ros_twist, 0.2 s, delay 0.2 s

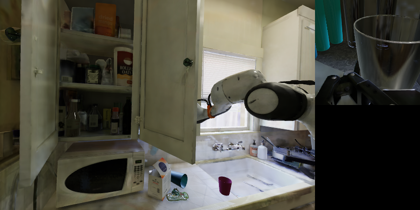R 846 -27 609, 97 -13 -21, -13 -99 0, 78. Camera 87 496 743, 84 -55 -1, -55 -84 3

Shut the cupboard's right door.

twist: {linear: {x: -0.076, y: 0.011, z: 0.006}, angular: {x: 0.00, y: 0.00, z: 0.00}}
gripper: {position: 0.088}
